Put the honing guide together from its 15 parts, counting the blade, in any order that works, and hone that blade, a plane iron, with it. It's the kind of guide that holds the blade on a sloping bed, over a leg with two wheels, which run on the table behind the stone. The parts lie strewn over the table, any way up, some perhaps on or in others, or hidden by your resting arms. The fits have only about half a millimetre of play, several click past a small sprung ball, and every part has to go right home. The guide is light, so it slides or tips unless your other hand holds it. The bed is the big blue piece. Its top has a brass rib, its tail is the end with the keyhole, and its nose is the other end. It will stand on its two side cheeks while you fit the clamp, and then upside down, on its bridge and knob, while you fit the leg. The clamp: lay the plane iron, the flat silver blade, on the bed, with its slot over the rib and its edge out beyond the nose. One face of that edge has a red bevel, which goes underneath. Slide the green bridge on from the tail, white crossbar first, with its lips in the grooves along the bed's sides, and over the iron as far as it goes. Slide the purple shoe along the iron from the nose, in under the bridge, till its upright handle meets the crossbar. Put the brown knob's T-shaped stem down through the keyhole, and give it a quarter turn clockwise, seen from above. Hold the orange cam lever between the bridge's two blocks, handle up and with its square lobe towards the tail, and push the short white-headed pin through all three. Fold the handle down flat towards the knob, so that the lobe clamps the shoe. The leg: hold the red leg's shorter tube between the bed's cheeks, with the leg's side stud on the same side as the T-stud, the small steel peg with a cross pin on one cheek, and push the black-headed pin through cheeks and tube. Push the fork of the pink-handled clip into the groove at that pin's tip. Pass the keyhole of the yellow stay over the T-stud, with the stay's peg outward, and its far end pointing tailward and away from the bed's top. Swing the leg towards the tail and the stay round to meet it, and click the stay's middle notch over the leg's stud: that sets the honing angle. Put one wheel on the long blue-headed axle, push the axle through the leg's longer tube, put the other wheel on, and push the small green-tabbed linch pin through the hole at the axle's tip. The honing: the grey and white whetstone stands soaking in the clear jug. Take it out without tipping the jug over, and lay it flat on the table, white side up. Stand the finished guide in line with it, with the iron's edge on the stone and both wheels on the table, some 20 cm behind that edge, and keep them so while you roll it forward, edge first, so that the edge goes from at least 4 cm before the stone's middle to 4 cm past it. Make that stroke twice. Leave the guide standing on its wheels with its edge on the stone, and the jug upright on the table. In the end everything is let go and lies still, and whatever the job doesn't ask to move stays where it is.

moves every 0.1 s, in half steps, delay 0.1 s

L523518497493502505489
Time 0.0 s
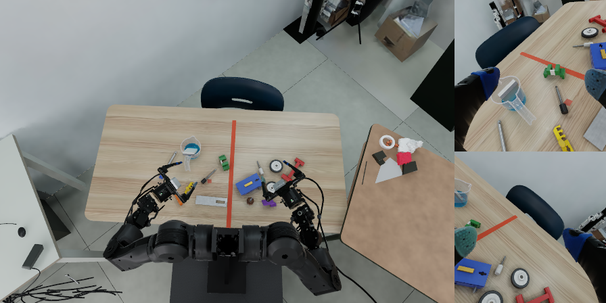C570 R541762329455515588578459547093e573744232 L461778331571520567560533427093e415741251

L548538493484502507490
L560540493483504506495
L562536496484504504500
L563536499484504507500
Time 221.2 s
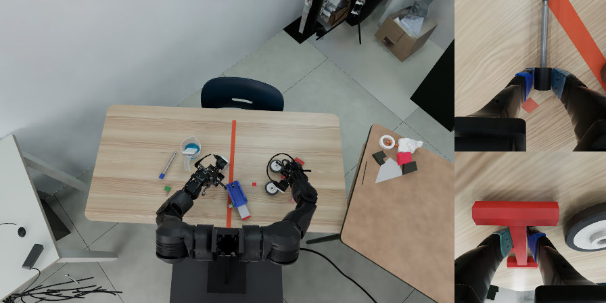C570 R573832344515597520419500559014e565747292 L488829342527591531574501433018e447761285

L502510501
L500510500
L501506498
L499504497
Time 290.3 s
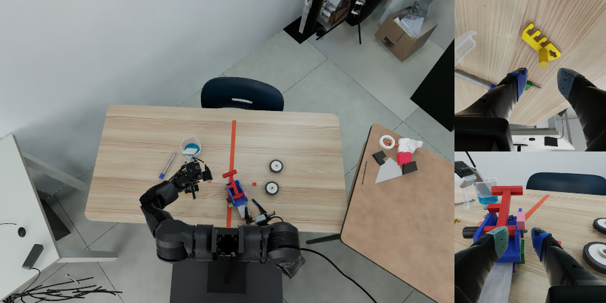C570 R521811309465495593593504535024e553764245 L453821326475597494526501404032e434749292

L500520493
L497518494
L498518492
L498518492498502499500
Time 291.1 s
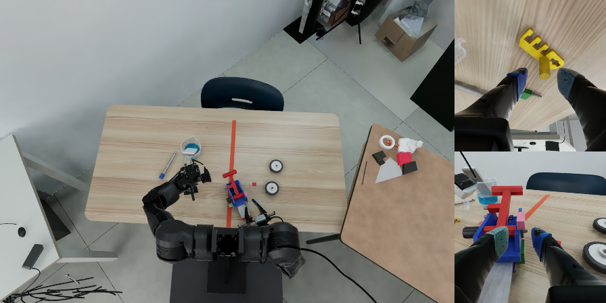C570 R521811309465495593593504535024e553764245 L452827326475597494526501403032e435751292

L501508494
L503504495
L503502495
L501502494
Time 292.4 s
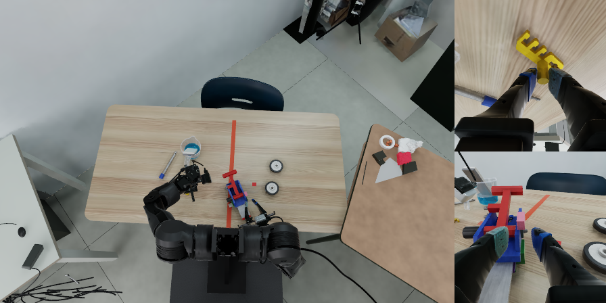C570 R521811309465495593593504535024e553764245 L452828325475597494525500403011e436751292

L502500501500500500490
hold
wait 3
R518482508507492488517 L506474501503498490490
R534462517513484477517 L513448501506496482490
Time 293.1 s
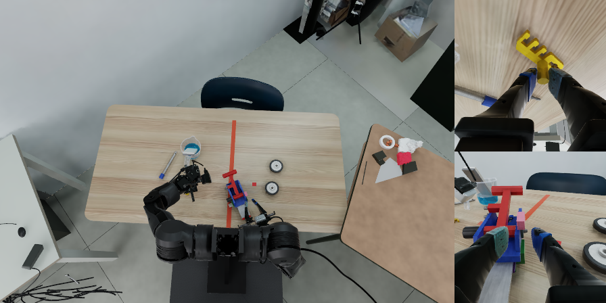C570 R521811309464494593593503537028e555763245 L453828325477597493525499403011e435751291

R542456524519480472509 L514458499509494473490
R537460524519480472500 L510480499510492467490
R530466524519480472500 L513494494508492466490
R525466528519480472500 L514496492508494466490
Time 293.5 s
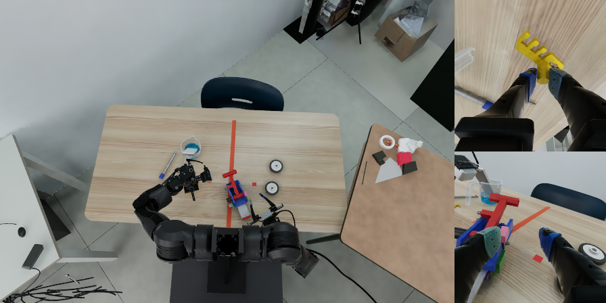C570 R528804312450492586586483548041e565759247 L458821325498600499528500404011e428748288

R521472528519480472500 L518496492509494464490
R516474528520480473500 L517496491508494466490
R514478529520480473500 L515496490507494467490
R510480527519480472500 L517496491507494465490
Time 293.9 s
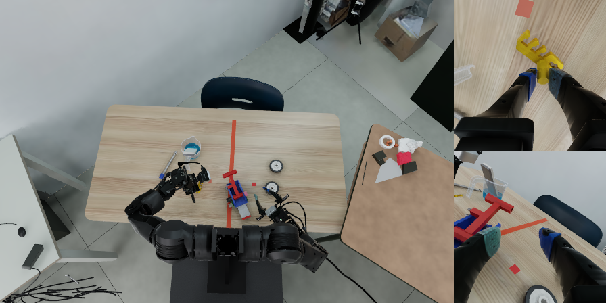C570 R531799317437493577573461556041e571755251 L464820325525597506532498405011e423747282

R506484526519480472500 L517496491507494465490
R501488526519480472500 L515496490508492466490e483488486
R496492528519480472500 L513498489508492466490e486488488
R495496529519480472500 L512498491507494467490
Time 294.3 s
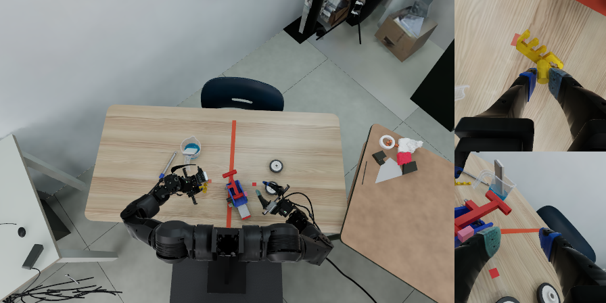C570 R531796321425498566554441560041e575753257 L470818324551585514534495406011e420746279

R489498531519480474500 L515498495507494467490
R487502531519482474500 L518500492508494466490
R480506530519482474500 L519498490507494465490
R476508530519480474500 L525498489507494465490
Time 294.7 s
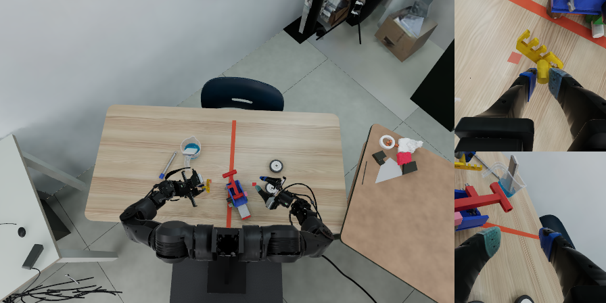C570 R529797326416506554532425558041e575753263 L473817324569569522537493407011e420746276

R469510530519480474500 L528498491508494463490
R468512532519480474500 L530498492508494463490
R462516529518480476500 L528498491507494465490
R463516527516484479500 L529498489506496466490
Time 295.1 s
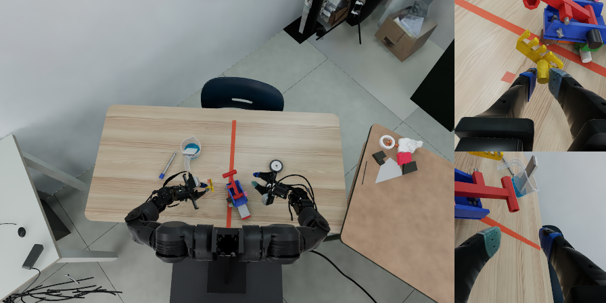C570 R524800331411517543508414551041e573753270 L478815323583546530539489409011e423750275

R469510521511488485500 L522500490502498476490
R475508516509490489500 L525508493501500487490
R479510513508492491500 L525508501502500489490
R480510511507494492500 L527508502501500491490
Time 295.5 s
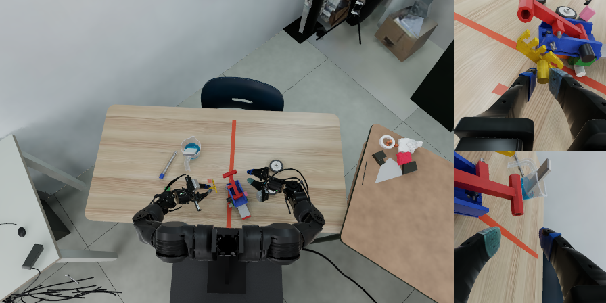C570 R519803334410524536494411545041e570754276 L481815322588533533539486409011e428754276

R482506511506496494500 L523506504501500494490
R484506507506496494500 L522502506501500494490
R484506507505494496500 L519502507501500494490
R484506507505494496500 L519502507504500493490
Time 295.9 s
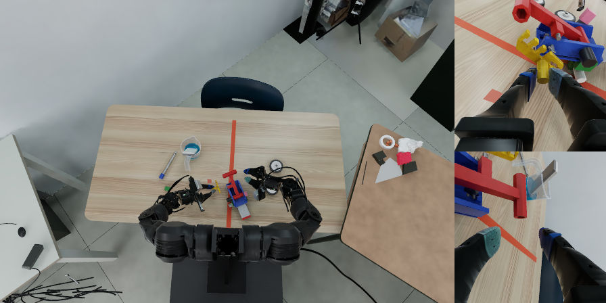C570 R516805335410527535489410542041e568755278 L485817323589529534539484409011e432757277

R486504508505496496500 L519502504503502495490
R490502506 L514500504
R495500504 L507498504
L503496502
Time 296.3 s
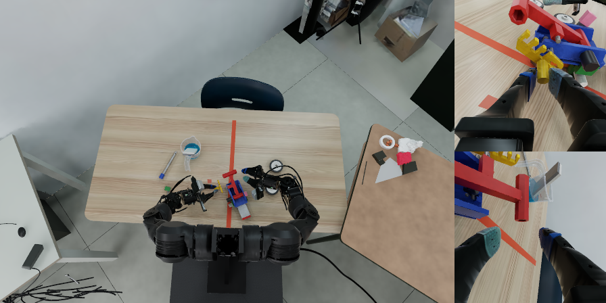C570 R514806336410529533486409540041e567755280 L487818323590527534539484409011e435759278

L503496502
hold
hold
hold
hold
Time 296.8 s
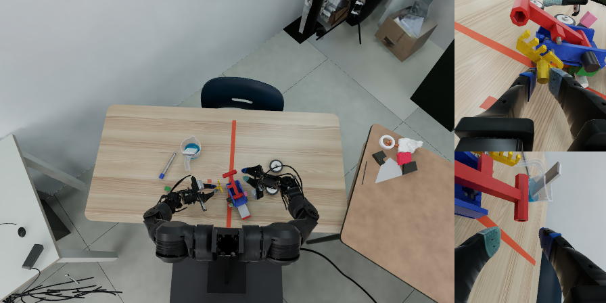C570 R514806337410528533486409540041e566755280 L487817323590526534539485409011e435759278

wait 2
R495502501
R489504503
R484504504
R485502505
R485502505
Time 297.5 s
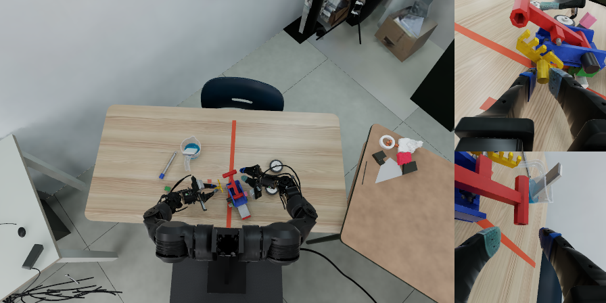C570 R512807337410528533486409539041e565756281 L487817323590526534538485409011e435758278

R486504504501500498500
R486506504
R485504505
R485504505
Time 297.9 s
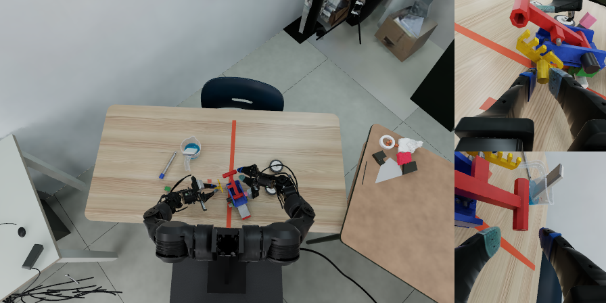C570 R509808338410529533485409539041e563756282 L487817323590526534538485409011e435758278

R485504505
R485504505
R485504505
R485502505
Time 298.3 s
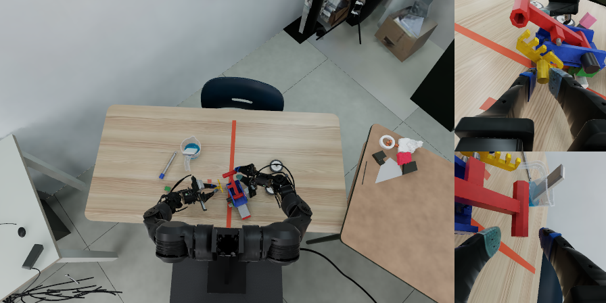C570 R507808339410529533485409539041e561757283 L487817323590526534538485409011e435758278

R485504505
R485504505
R491502504
hold
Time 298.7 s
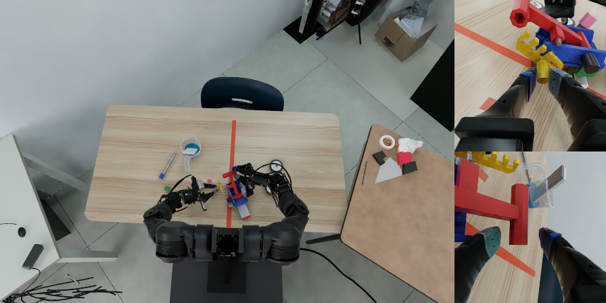C570 R504809340410529533485409539041e559758284 L487817323590526534538485409011e435758278

hold
hold
hold
R500500500500498500460
R500500500500498500460
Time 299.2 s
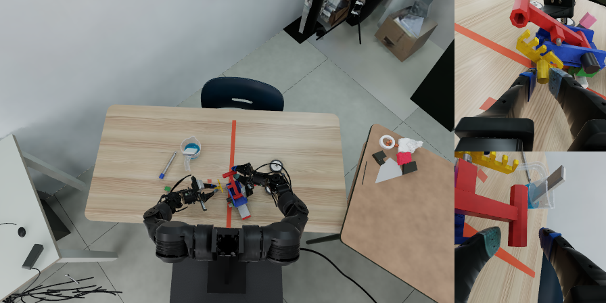C570 R504809340410529533485409539033e558758284 L487817323590526534538485409011e435758278

R500500500500500500474
R498500499500500500482
R501500498500500500482
R500500500500500500482
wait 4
R503490495511500504490
R505480491521500508490
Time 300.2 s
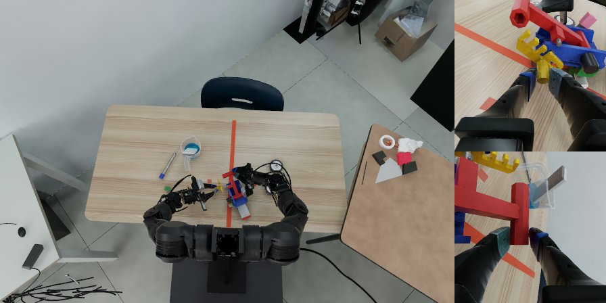C570 R503809340410528533485408537019e558758284 L487817323590526534538485409011e435758278

R506478490523500509490
R506478490524500511490
R507478488524500511490
R507480488522502510490
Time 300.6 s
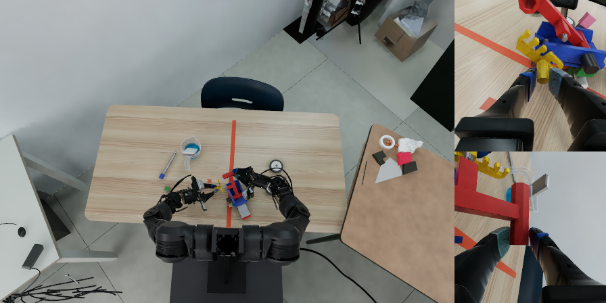C570 R504804338408516536491403521019e560758282 L487817323590526534538485409011e435758278

R507488492513502505490
R504496498
hold
hold
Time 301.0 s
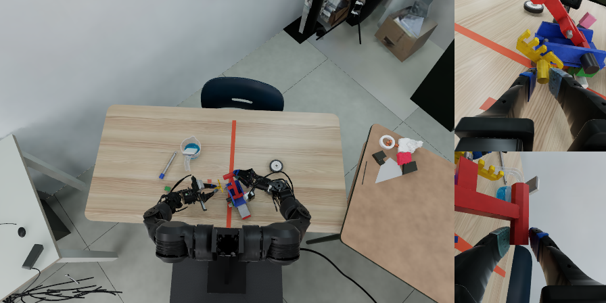C570 R505802337408510537494401513019e560759280 L487817323590526534538485409011e435759278

hold
L503504502500498500490
L509506505498496499490
L509504505
L505502503
hold
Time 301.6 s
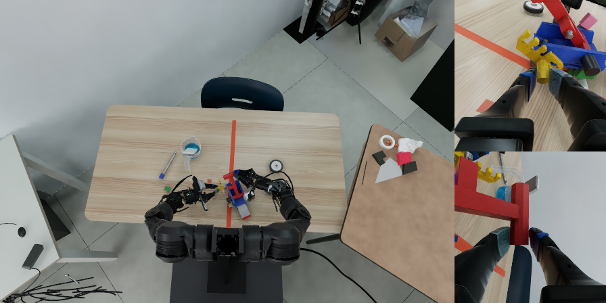C570 R505802337408510537494401513019e560759280 L489818323590526534539484409011e436759278

hold
hold
L505498503
L509498505
L512498507
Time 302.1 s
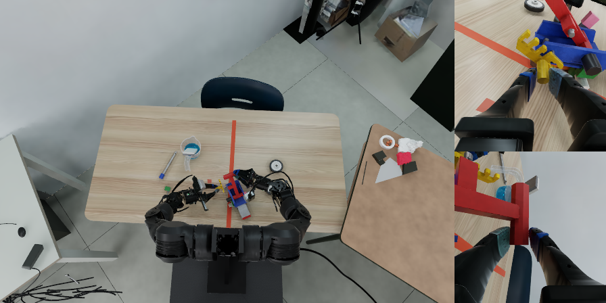C570 R505802337408510537494401513019e560759280 L489818324590527534539484409011e437759279

L513498510
L513498510
L514500508
L514500508
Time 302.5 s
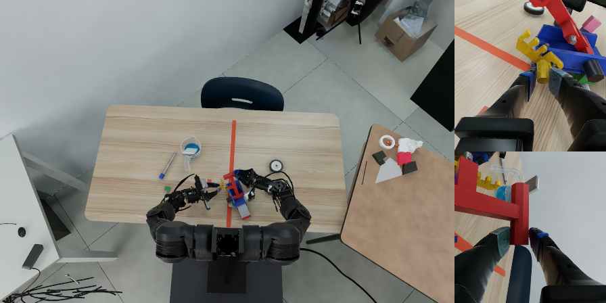C570 R505802337408510537494401513019e561759280 L491818325590526534539484409011e438759279

L514500508
L510500506
L504500505
L502500501
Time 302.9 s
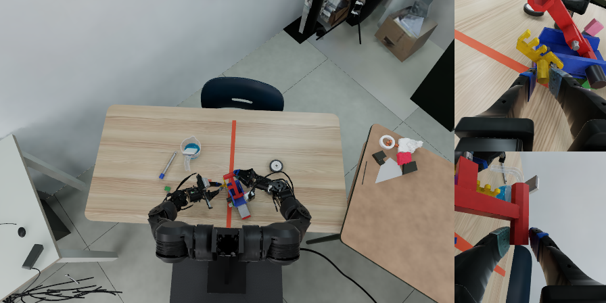C570 R505802337408510538494401513019e561759280 L493818326590526534539484409011e439760280

hold
L500498500513498505490
L497498498526500510490
L496498495531500513490
R498502496 L494498494531500513490
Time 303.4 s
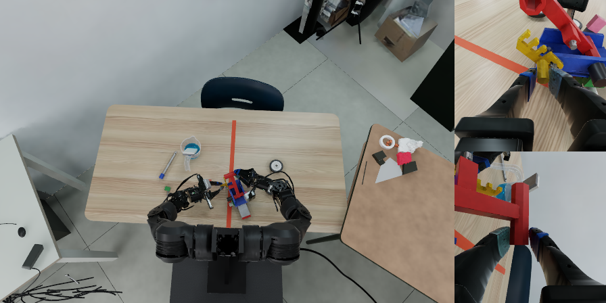C570 R506802337408510539494401513019e561759280 L494817326589526537539497408011e438760279

R498502496 L494496494531500513490
L494496494531500513490
L494496494531500513490
L497498494531500513490
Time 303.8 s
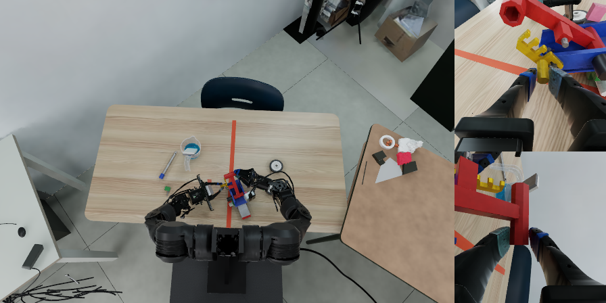C570 R506802337408510538494401512019e561759280 L494816326587525543538523410011e436760277

L497498494531498513490
L497498494531498513490
L497496494530500512490
L497498494530500512490
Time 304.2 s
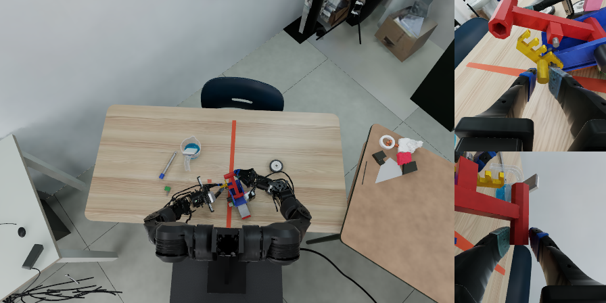C570 R505802337408510538494401513019e561759280 L494816325584522549536547419012e435760275

L496498495518500508490e502504485
L498500496e501504487
hold
hold
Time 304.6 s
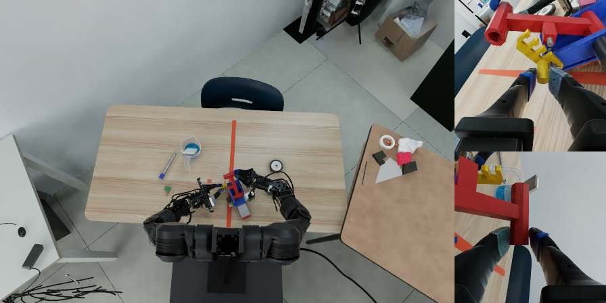C570 R505802337408510538495401513019e560759280 L493815325584520551532557424012e435760273

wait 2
R499500502
R494500503498498499490
R495500501
R495498501
R496498500
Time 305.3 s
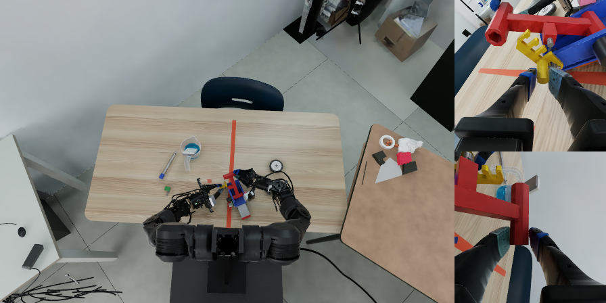C570 R505802337408510538494401513019e560759280 L493815325583520551533557424012e435760273

R497498501
hold
hold
R497498501
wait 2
R501500503 L501500498511500504490
R503502506498502499490 L504500498520500509490
R502500504 L503500495522500510490
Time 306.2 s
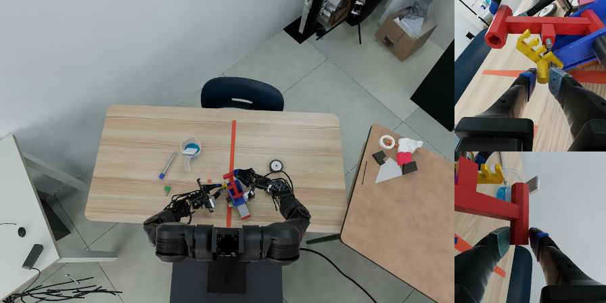C570 R504802337408511537494401514019e560759280 L493815325583519553531562428012e435760272

R502500504 L503502495524500511490
R503500502 L503502495512500507490
L505502496
R503500502 L502504497
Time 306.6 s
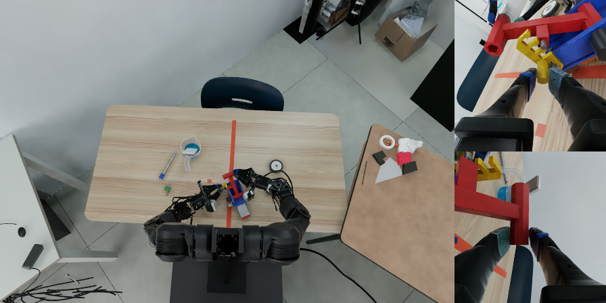C570 R504802337408511537494401514019e560759280 L493815324581517556528572436012e436761272

L502502497
L502502497
L502502497
hold
R503502502500502500490 L499502497500502500514
R505502503 L500502496
R503502502 L502502497
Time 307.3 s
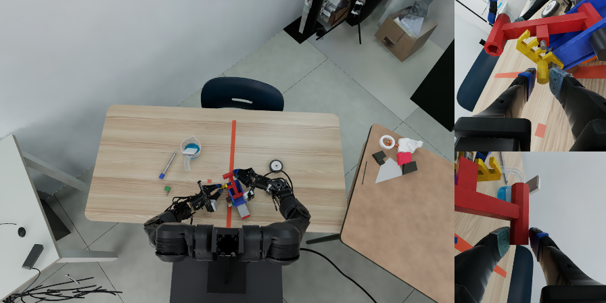C570 R504802337408511537494401514019e560759280 L493815324581517556528572436018e436761272

L502502497500502500491
L501500498485502494490
L501500498472500489494
L499496502471500486500
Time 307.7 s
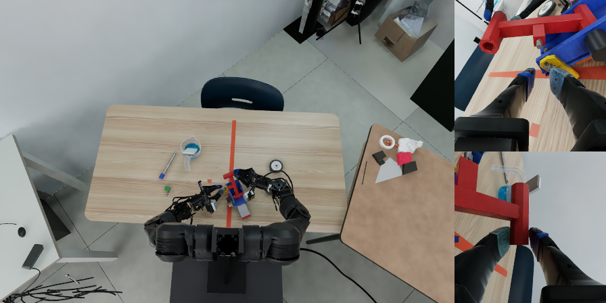C570 R505803337408511537494401515019e560759280 L494816323582519554530566431015e436761272

L496496502470500488500
L496498502469500487500
Re495508488 L495496504469498487500
Re495508488 L493496508470498488500
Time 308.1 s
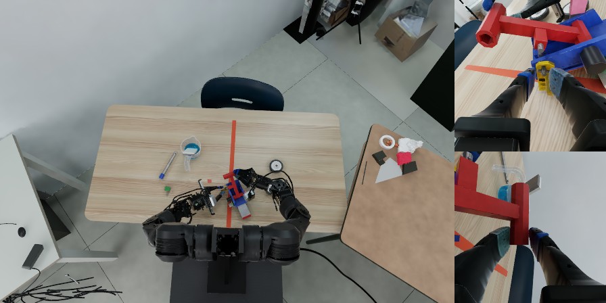C570 R505803337408511537493401514019e560759280 L495816322585523548535543417014e435760272

R502500504 L493494508470498488500
L492496509470498488500
L493496508470498488500
L493496508470498488500
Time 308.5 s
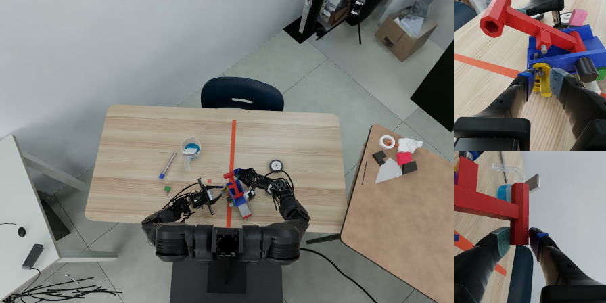C570 R505803338408511537494401514019e559759280 L495815322588525541538519409014e434759273

L493498508469498489500
L492498509484498495500
L491498511
L492500507
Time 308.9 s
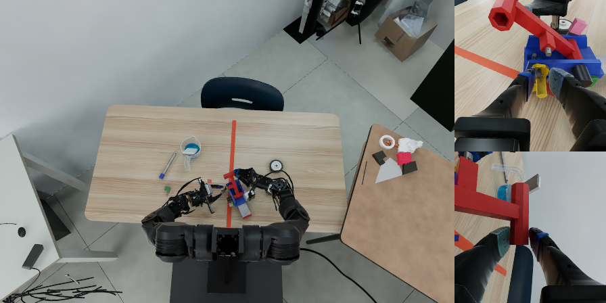C570 R505803338408511537494401514019e559760280 L495815322589526537538501408014e434759274

L494500506
L495498504
L495498504
L495500504
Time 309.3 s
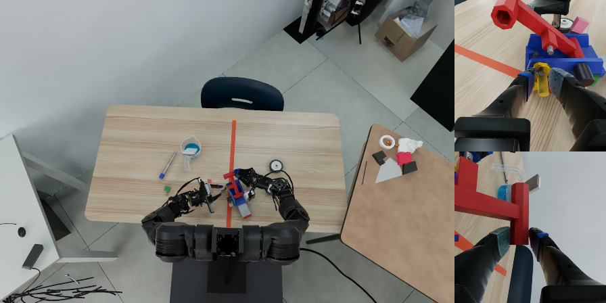C570 R505803338408511537494401514019e559760279 L494815322589526538539502408014e434759274

L496500502
hold
hold
hold
L500500500500500500486
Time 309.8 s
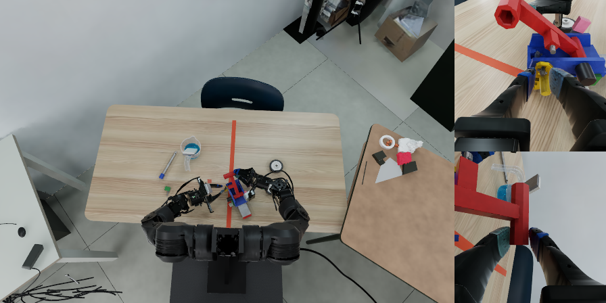C570 R505803338408511537494401514019e559760279 L494815323589526538539502408014e434759275

L500500500500500500486
hold
hold
hold
